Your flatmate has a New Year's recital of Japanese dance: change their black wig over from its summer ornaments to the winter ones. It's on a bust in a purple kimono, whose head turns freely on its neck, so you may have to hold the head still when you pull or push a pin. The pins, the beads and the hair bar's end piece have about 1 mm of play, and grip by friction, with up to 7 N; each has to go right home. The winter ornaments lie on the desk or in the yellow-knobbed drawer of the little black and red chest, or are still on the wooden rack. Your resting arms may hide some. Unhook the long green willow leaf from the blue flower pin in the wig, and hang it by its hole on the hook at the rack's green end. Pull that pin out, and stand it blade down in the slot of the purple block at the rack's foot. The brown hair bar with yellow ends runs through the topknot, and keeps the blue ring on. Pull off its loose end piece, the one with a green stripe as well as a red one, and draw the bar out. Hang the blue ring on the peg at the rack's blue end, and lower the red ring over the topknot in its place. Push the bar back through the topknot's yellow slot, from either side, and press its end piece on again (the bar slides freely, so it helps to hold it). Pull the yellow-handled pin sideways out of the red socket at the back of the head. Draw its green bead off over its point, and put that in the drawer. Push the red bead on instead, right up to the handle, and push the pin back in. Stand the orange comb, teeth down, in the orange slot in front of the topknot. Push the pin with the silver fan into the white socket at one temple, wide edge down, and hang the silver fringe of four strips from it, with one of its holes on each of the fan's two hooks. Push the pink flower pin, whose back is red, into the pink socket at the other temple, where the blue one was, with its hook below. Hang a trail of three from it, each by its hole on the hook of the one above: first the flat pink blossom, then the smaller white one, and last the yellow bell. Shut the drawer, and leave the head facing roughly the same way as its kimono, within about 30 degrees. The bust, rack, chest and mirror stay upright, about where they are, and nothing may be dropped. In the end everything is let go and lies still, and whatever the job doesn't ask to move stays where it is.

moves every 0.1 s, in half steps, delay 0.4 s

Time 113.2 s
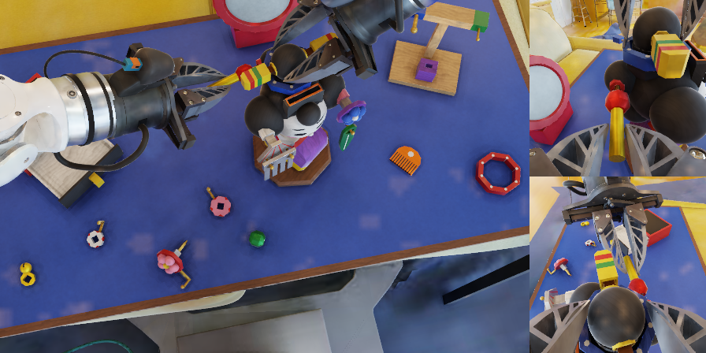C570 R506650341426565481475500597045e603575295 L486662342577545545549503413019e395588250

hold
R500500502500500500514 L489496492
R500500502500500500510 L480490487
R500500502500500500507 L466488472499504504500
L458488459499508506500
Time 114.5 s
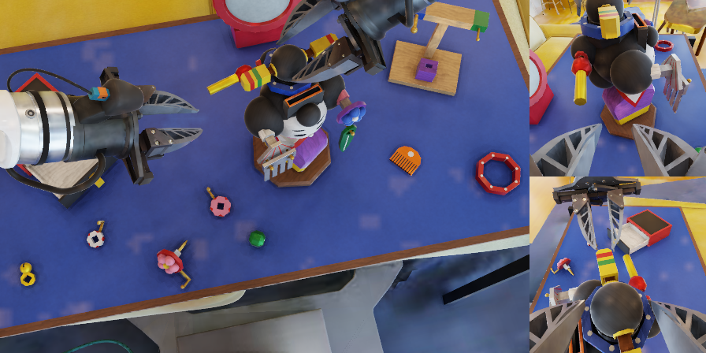C570 R508647341426564480475501597054e605575294 L477664327578555530532506406025e392586240

R552454480496502526500 L490524450496522513500
R550456478494502523494 L495528455497522516500
R550456478494504525494 L501532456497524516500
R546462481494504523500 L505528458498522514500
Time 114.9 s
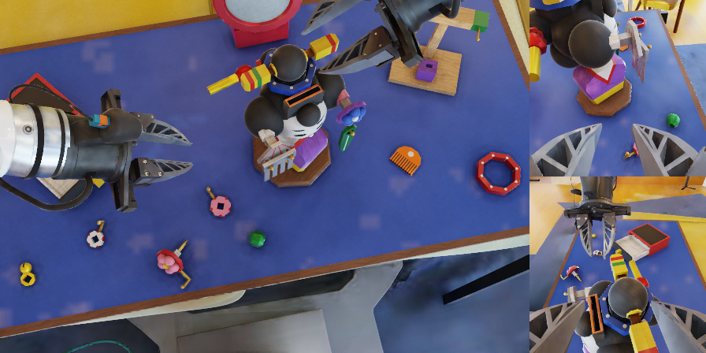C570 R517640340420556479475500597054e611576289 L475669317576563518517507402025e392585240

R537482484494514521500 L518536462499522518505
R529494486494524523500 L531548461498526524505
R516504487495516515500 L525530472498518514500e515486545
R506510491496514510500 L533530485498514512500e522486552
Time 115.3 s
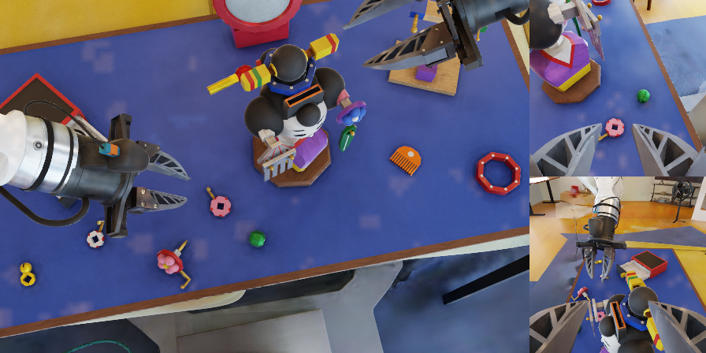C570 R527630335410539479477500597049e619579279 L473675308570572505501506400025e393584242

R505510495496520512500 L544542491501516518500
R508516489494520513500 L551542486501518520500
R504518490494520511495 L553540488501518518500
R503520492496520512495 L556542495501518518500
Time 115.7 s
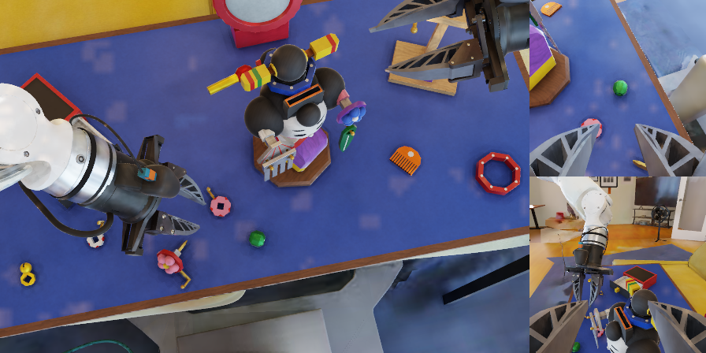C570 R532629333404526490489501599048e625583270 L478682302560580495486504401029e396582251

R504520490496520512500 L558544495501518518500
R501514492495512505500 L537526498500510510500
R501520492497518508500 L512508500
R503530494496532512500 L499502504e507494505
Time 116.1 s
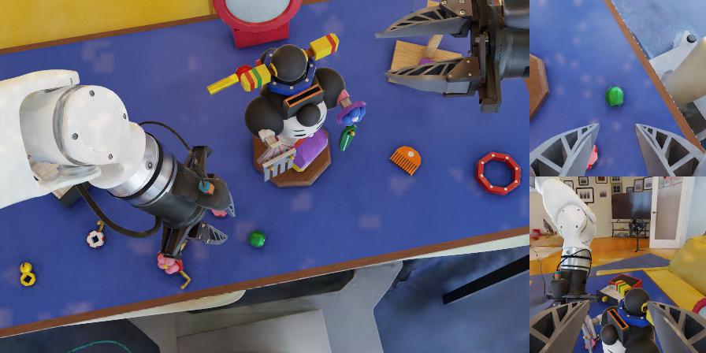C570 R533632332402518504505503600045e628586261 L488691300547588489474502404029e403582265

R503548484492536509500 Le505494505
R499546484495534507500
R497556481496534501495
R495566481495534493495
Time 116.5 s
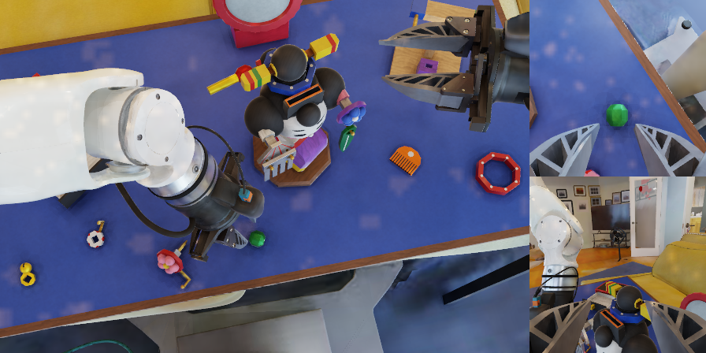C570 R534635332403511519520506598044e630588254 L494695300540590487468500405029e410583274

R493568481495534491500e501490492
R493566483496534489500e500490514
R491556480495526491500
R490538484497518495500
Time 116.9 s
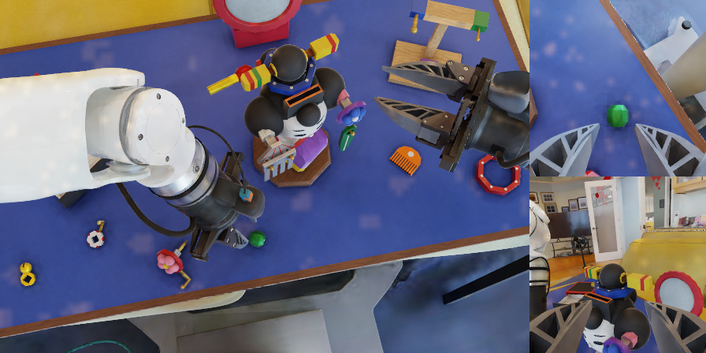C570 R535647330411510545546509589041e631589245 L494695300540591487468500405029e411582274

R494536489497516495500
R496534489497516495500
R496536489497516493500
R494536489499516494500
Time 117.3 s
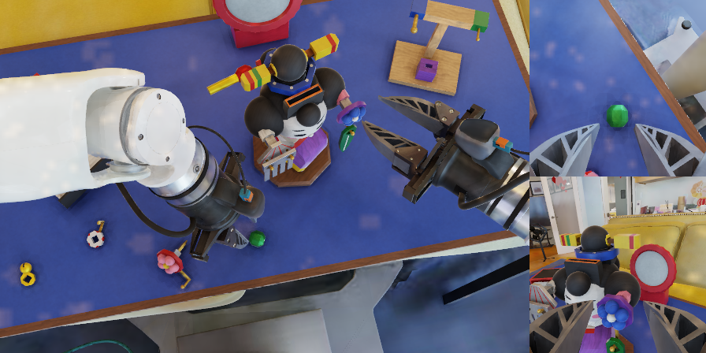C570 R534659328425517564565506575040e631588247 L494695300540590487468500405029e411582274

R494536489499516496495
R494538487497516495495
R496522489498510498500
R495518491498508498500
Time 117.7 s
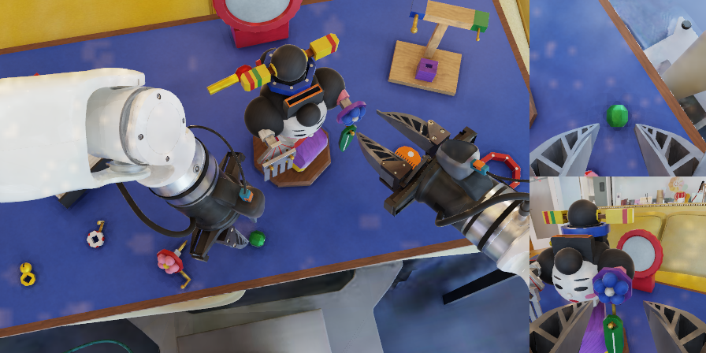C570 R534666327435521573575504566040e630591253 L494695300540590487468500405029e411582274

R499522496499510496500
R495522493499508496500
R497512495
R498510498500504498500
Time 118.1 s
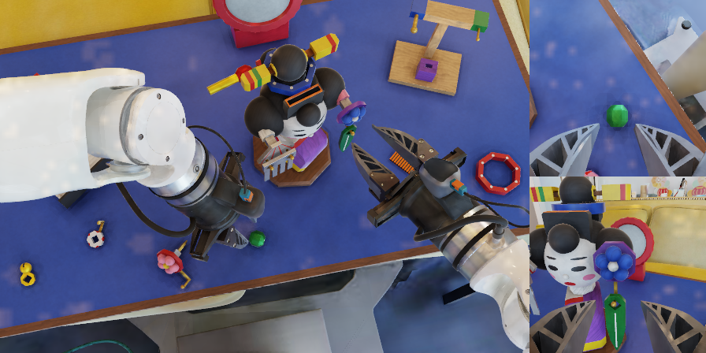C570 R533672326443523579582502558036e627595263 L494695300540590487468500405029e411582274

R500512498500506498500
R498514498498506498500
R498514498498508498500
R498512498500508498500
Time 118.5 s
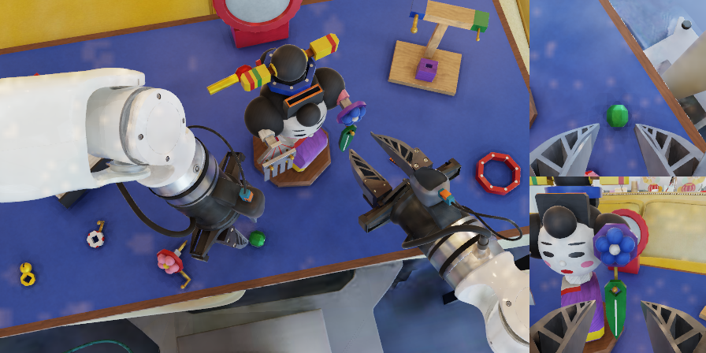C570 R533675325448525582585501553035e624598268 L494695300540590487468500405029e411582274

R496508497
hold
hold
hold
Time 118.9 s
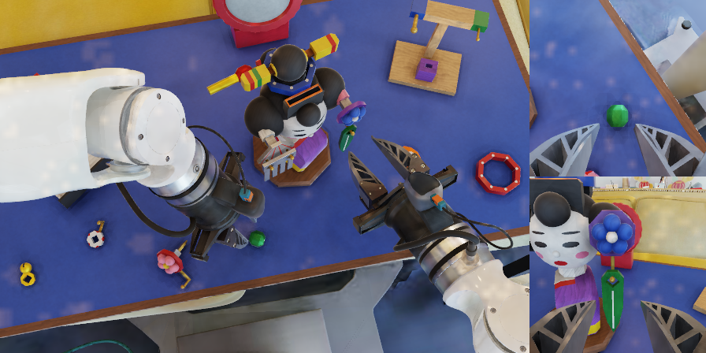C570 R533678324454526585588499548035e622601271 L494695300540590487468500405029e411582274

hold
R492506511502500502500 L504514499500502500500
R485510520504500503500 L507524497498504500500
R487508520 L505524495
R491506517 L503518496
R493504515502500502500 L505516497
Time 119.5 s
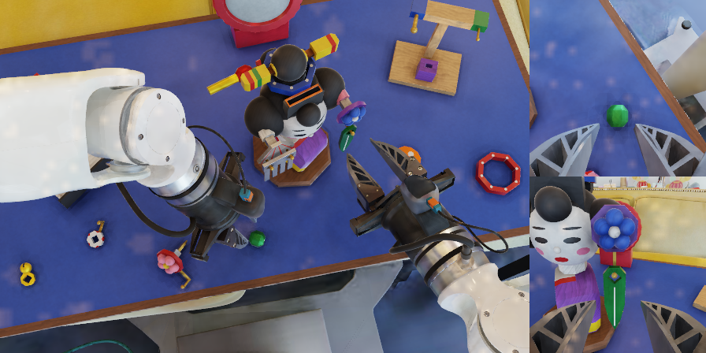C570 R532679325454526585588499548035e621603273 L494696300540590487468500405029e411582275

R491502515 L505514497
R494504509 L503510496
R494502509500500500494 L503510496
R496502512500500500494 L505512497
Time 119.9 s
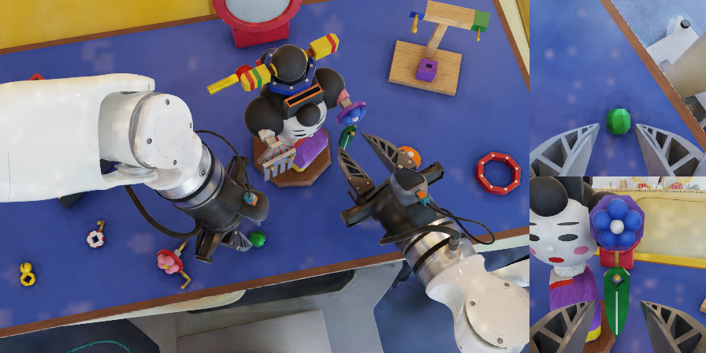C570 R530681328454524585588500547035e618606276 L496699300540590485467500406029e413585277

R494502513 L505514497
R494500511 L503510496
R497498508500500500470 L500506498500500500471
R499498504500500500470 L500502498500500500471
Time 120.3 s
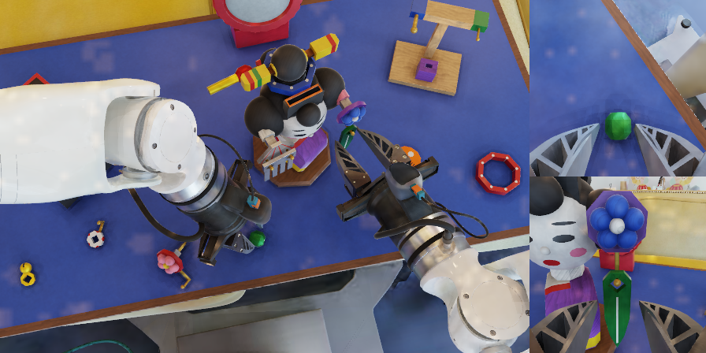C570 R529681330454524585588500548032e617606278 L496702299540590485467500406029e414586277

R500498502500500500479 L500502498500500500479
R500498502500500500479 L500502498500500500479
R500498502500500502479 L500502498500500500479
hold
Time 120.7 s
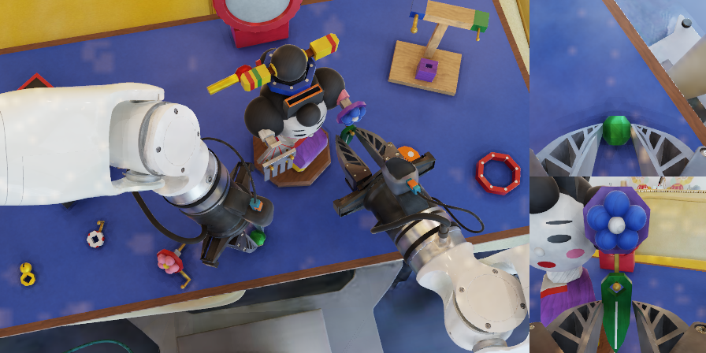C570 R528682332454524585588500548021e616607279 L497703299540590485467500406022e415587278

hold
hold
hold
R500498500 L496476499
R500494500 L494450501500502502490
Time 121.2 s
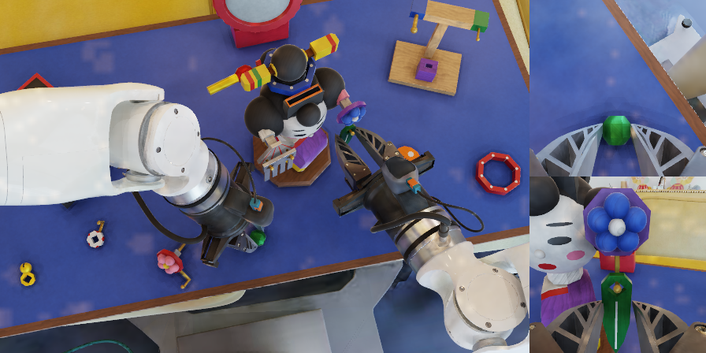C570 R528682332454524585588500548021e616607279 L497703299540590485467500406022e414586278

R500494498 L469450515500506500490
R501498496 L450464522502510500490
R501500494 L433474527502508502490
R501502494 L459480517
R504502488 L456484521502504502490e493478491
R507502485 L444480519502510502490e494474489
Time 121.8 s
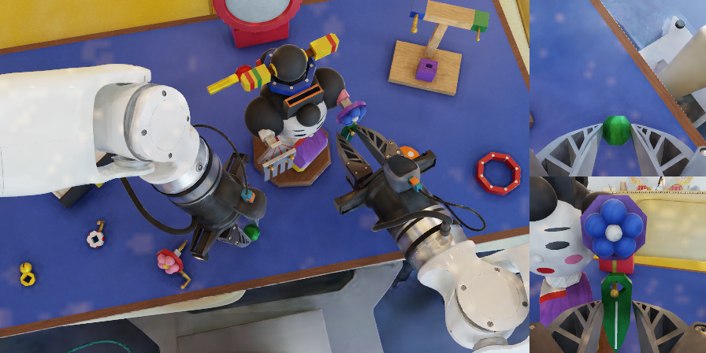C570 R528681332454523586588500547021e617606278 L493695300540590484463499407022e412582276

R507504481 L430478529502510502490
R504502487 L452484520
R513502480498502500490 L452486522502504502490
R525498472500504500490 L442482521502510502490
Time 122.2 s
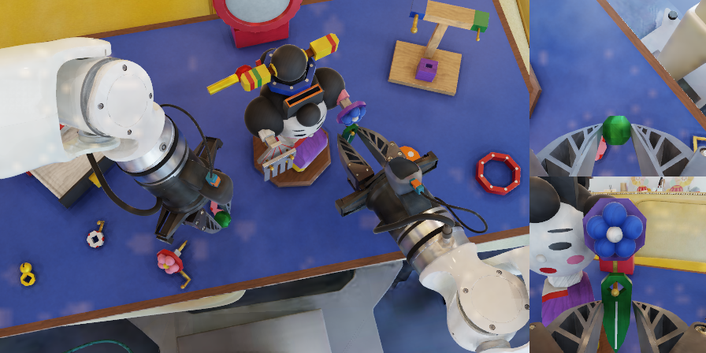C570 R529680331454523586588500548021e617606277 L483691304538591482457500410022e410578272

R530500464 L432480529502510502490
R518502475498502500490 L454486521
R534502489498512500490 L453492525502504502490
R553496499498522500490 L441494529502510500490
